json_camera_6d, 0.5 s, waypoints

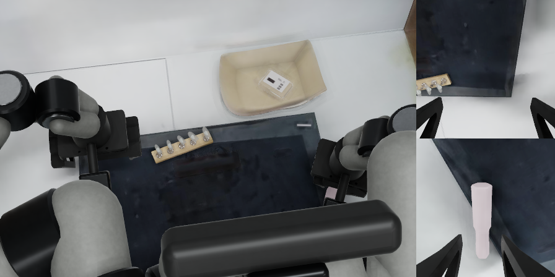R 219 80 1079, -1 44 90, -95 -27 13, 39. L -172 30 1020, 1 43 90, -99 14 -5, 89. Camera 1060, 0 -44 -90
{"right": {"position": [0.219, 0.080, 1.079], "rotation": [-0.301, 0.855, -0.421, -0.953, -0.273, 0.128], "gripper": 0.039}, "left": {"position": [-0.172, 0.030, 1.020], "rotation": [0.149, 0.893, -0.426, -0.989, 0.139, -0.055], "gripper": 0.089}}

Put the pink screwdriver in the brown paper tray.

{"right": {"position": [0.220, 0.090, 1.097], "rotation": [-0.300, 0.855, -0.423, -0.954, -0.274, 0.122], "gripper": 0.040}, "left": {"position": [-0.172, 0.030, 1.020], "rotation": [0.149, 0.892, -0.426, -0.989, 0.138, -0.056], "gripper": 0.089}}
